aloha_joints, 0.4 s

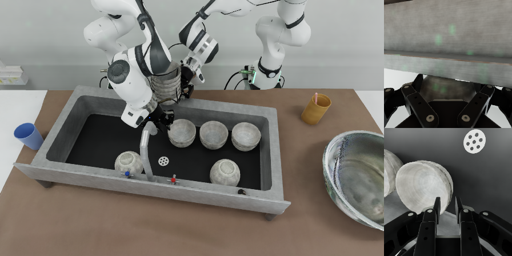R joints 47 6 -27 -120 25 122 0, 492 -133 122, -12 30 -95, 11 -95 -31, 26. L joints -29 13 -46 -140 135 112 27, 348 -127 135, 87 -48 -10, 48 88 -1, 86. Camera 1046 -44 895, -58 2 -81, 1 100 2
[-0.501, 0.220, -0.794, -2.451, 2.353, 1.954, 0.472, 0.98, 0.820, 0.111, -0.465, -2.089, 0.443, 2.138, -0.002, 0.29]

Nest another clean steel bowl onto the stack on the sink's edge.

[-0.501, 0.220, -0.794, -2.451, 2.353, 1.954, 0.472, 0.93, 0.825, 0.150, -0.454, -2.107, 0.482, 2.185, -0.025, 0.30]
